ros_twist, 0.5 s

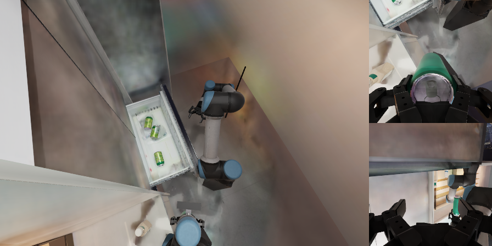R 357 -517 301, 2 100 0, -100 2 0, 85. L 149 93 656, 0 0 -100, -94 -34 0, 59. Camera 200 10 1546, 16 -35 -92, -91 -42 0

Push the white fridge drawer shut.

right_twist: {linear: {x: 0.018, y: 0.019, z: -0.053}, angular: {x: 0.01, y: -0.01, z: 0.00}}
right_gripper: {position: 0.017}
left_twist: {linear: {x: -0.030, y: -0.014, z: 0.001}, angular: {x: 0.00, y: 0.00, z: -0.03}}
left_gripper: {position: 0.019}
